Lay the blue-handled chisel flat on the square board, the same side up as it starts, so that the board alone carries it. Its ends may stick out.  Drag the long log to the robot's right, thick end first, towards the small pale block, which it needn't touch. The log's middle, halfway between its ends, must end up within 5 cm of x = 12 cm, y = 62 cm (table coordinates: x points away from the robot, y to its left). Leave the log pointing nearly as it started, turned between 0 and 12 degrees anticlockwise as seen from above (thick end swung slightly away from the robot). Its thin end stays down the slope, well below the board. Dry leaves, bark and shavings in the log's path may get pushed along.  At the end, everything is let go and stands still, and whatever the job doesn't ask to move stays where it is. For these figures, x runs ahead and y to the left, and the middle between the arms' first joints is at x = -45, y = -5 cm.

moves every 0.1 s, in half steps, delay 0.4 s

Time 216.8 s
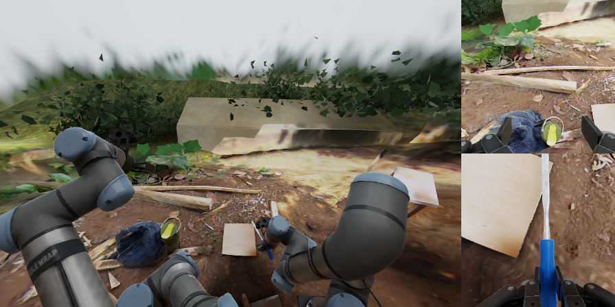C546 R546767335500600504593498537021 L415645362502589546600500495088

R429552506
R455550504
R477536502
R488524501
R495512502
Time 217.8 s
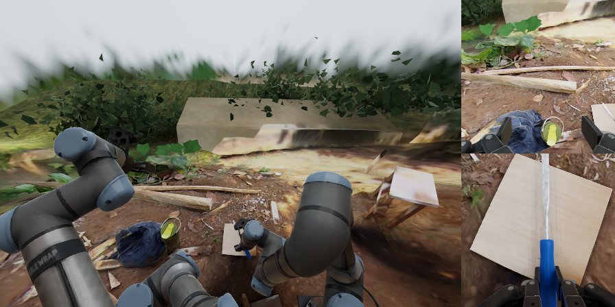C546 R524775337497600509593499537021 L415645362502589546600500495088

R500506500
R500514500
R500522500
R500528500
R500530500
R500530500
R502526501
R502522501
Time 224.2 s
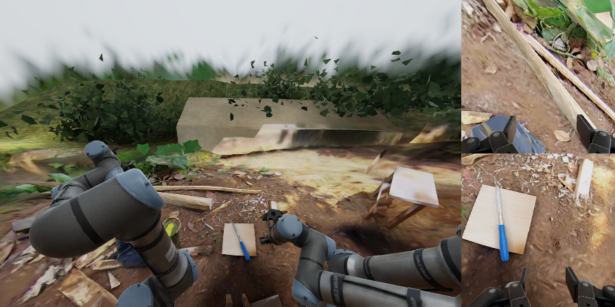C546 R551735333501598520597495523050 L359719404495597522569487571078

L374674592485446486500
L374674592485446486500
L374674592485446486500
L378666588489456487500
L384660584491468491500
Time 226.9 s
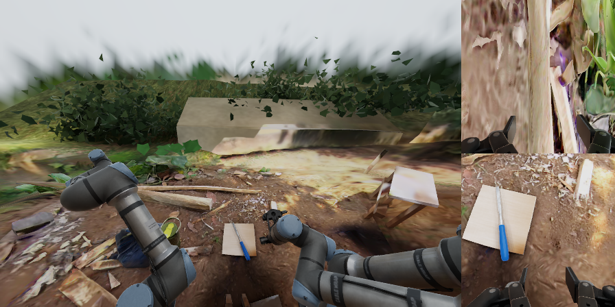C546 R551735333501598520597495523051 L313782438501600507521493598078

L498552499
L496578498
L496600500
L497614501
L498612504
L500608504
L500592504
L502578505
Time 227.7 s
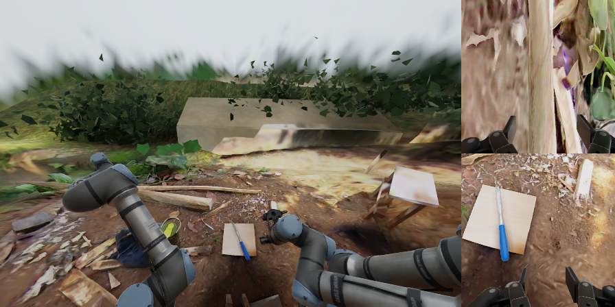C546 R551735333501598520597495523051 L312793438502600506520493598078

L502560505
L503544504
L503528504
L503516504
L503508504
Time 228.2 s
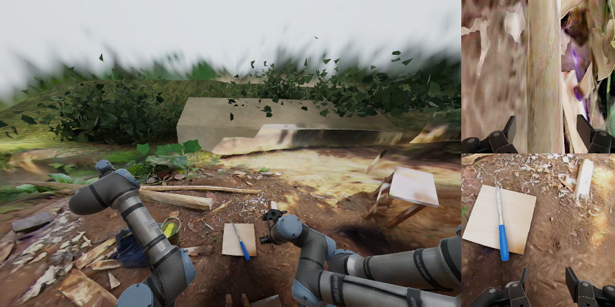C546 R551735333501598520597495523051 L312807439502600506520493598078

L503504504
hold
hold
hold
hold
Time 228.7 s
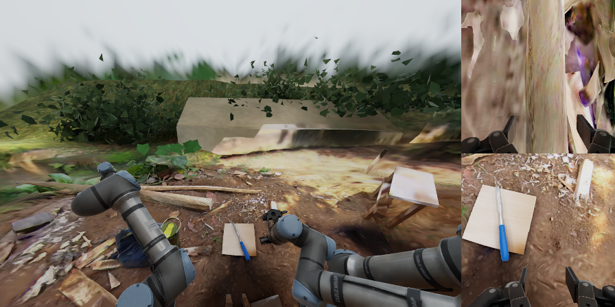C546 R551735333501598520597495523051 L312810439502600506520493598078

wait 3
L498498499500498500460
L498498499500498500460
L498498499500498500460
hold
L498498499500500500460
L500496500500500500460
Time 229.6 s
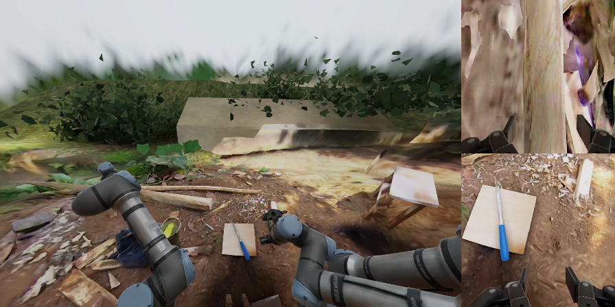C546 R551735333501598520597495523051 L313811439501600507520493598078

L500492500501500498460
L500486500501500498460
L504478500501500498460
L508468497
L514460498499500497490
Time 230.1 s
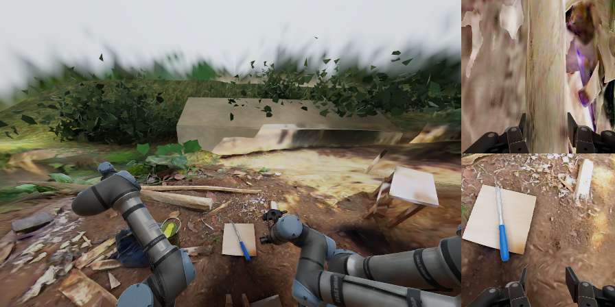C546 R551735333501598520597495523051 L312811439501600506520493598051

L519452498
L530450499
L538452497
L547460495
L555464494
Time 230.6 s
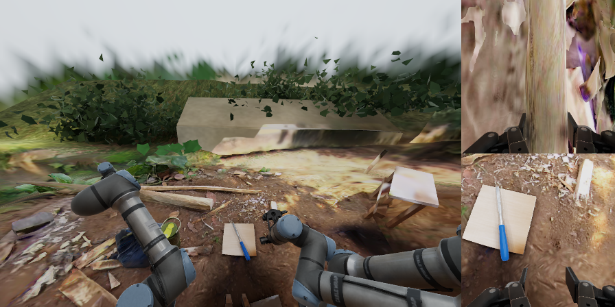C546 R551735333501598520597495523051 L314809438503600506519494598051

L563470492
L571472489
L578472488
L583472487
L589472485
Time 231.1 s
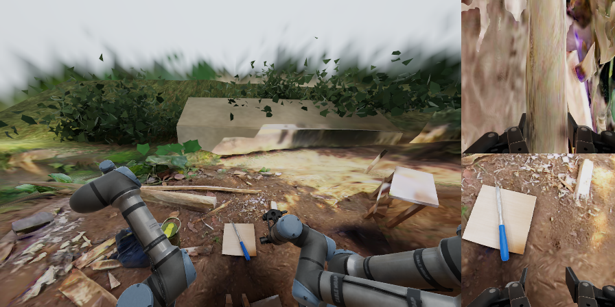C546 R551735333501598520597495523051 L322804436504600505519494598051

L593472485
L599472483
L601472482503500504490
L604470482504500506490
L606470483504502509490
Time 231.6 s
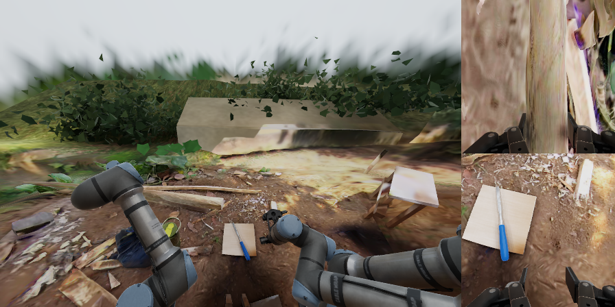C546 R551735333501598520597495523051 L334802434504600505520494598051

L607470481504500509490
L608470482504500509490
L608470479504500509490
L609470477503500508490
L606470474503498508490
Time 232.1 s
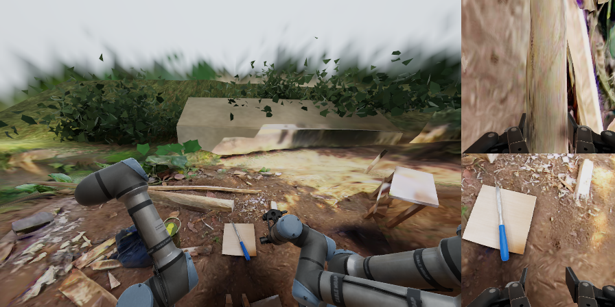C546 R551735333501598520597495523051 L351799430502600506520494598051

L605472471502498505490
L601472469502496505490
L600474468
L596474466503496504490
L592474466502494501490
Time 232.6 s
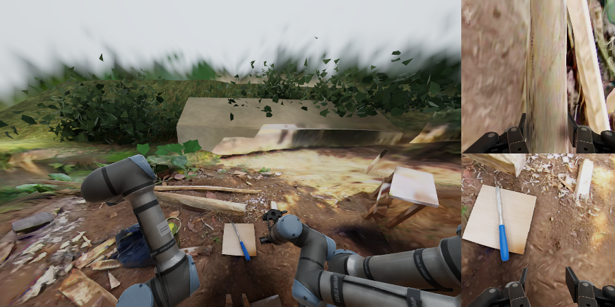C546 R551735333501598520597495523051 L367796426498600507519494598051

L585476465502494501490
L581476465502494501490
L574478466502494501490
L568478468502494501490
L561480469502494501490
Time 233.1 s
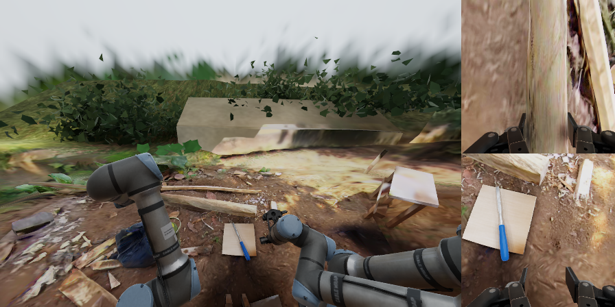C546 R551735333501598520597495523051 L382793420497600507517494598051

L555480472502494501490
L545482474502494501490
L539484477502494501490
L527486482
L519488485
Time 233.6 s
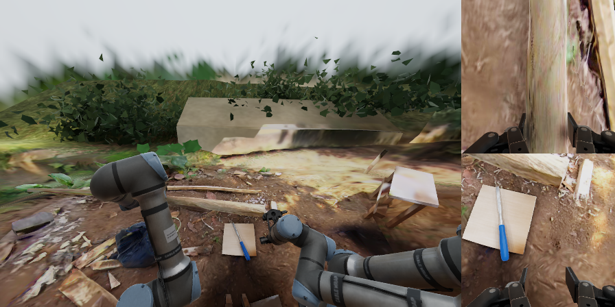C546 R551735333501598520597495523051 L393791414497600506513494599051

L511490492502496501490
L505490496
L501492498
L499492502
L498492504
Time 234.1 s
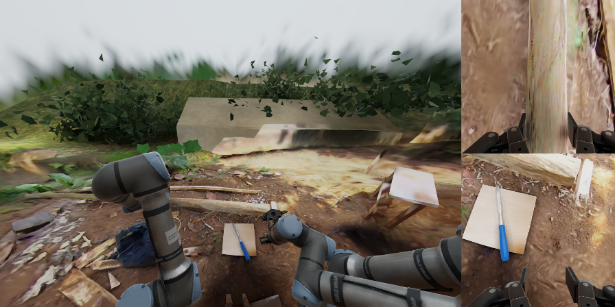C546 R551735333501598520597495523051 L398790411497600506511494599051

L498492504
L497492505
L497492505
L497492505
L497492505
L497492505
L497492505
L498494504
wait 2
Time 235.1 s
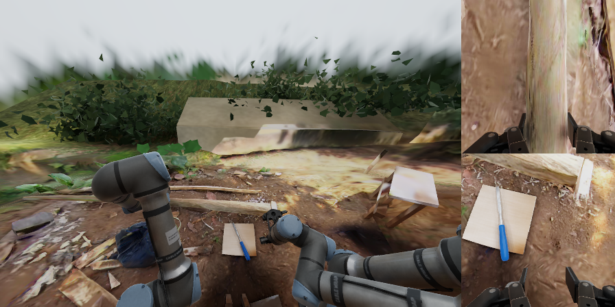C546 R551735333501598520597495523051 L399790410497600506510494599051

hold
hold
hold
L501506498
L501510498
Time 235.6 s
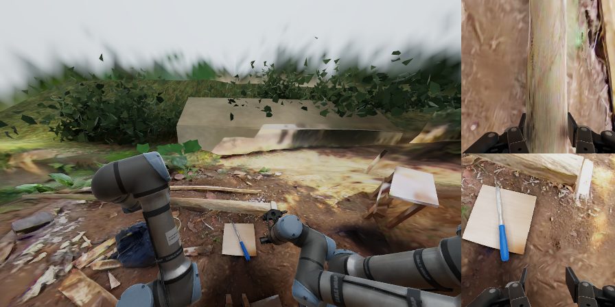C546 R551735333501598520597495523051 L398789411496600507510493599051

L500514500501500503490
L501518498
L501520498
L501520498
L501520498
L501520498
L501516498
L500514500
L500510500
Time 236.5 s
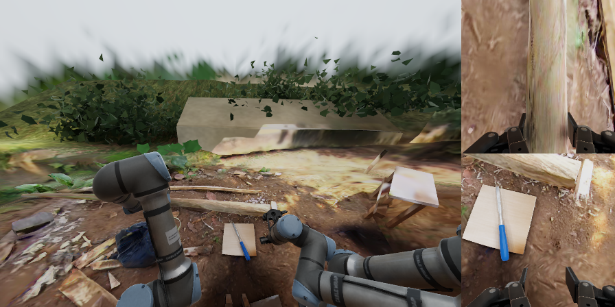C546 R551735333501598520597495523051 L398791411495600508510493599051

L500508500
L500506500
L500504500
hold
hold
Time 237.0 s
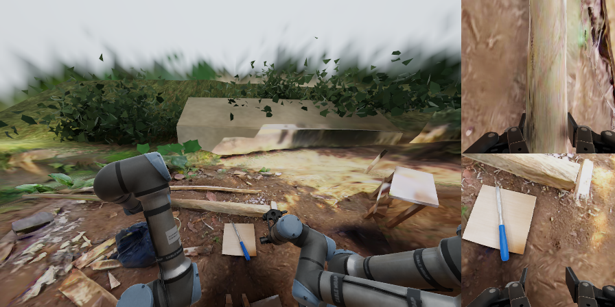C546 R551735333501598520597495523051 L398793411495600508510493599051

L500500500499500502527
L500500500499500502527
L500498500499500502527
L500498500500500500527
L501488498500500500527
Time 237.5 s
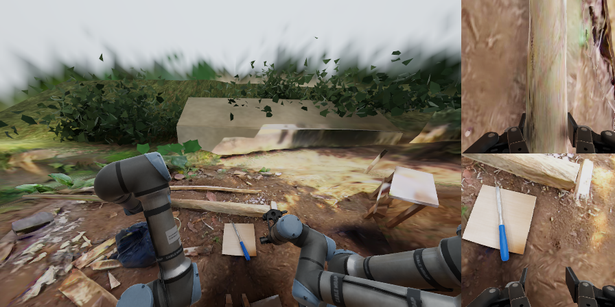C546 R551735333501598520597495523051 L398793411495600508510493599051

L503476495500500500513
L505444491
L508416488
L510386485
L511364483
